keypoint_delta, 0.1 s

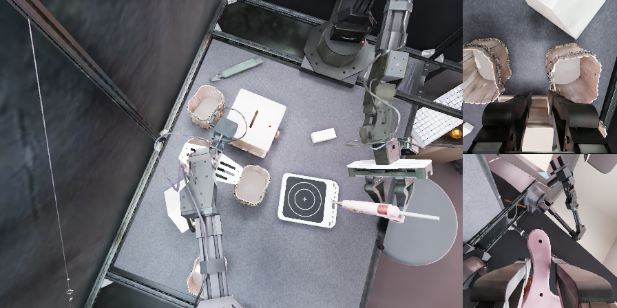R 335 608 4, 22 32 -92, 60 -79 -14, 22. L -47 771 133, 6 99 16, -92 0 40, 21. Camera 914, 0 98 21, 100 0 0

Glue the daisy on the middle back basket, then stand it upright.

R500500500513483497486518503 L469504516488500502510500496
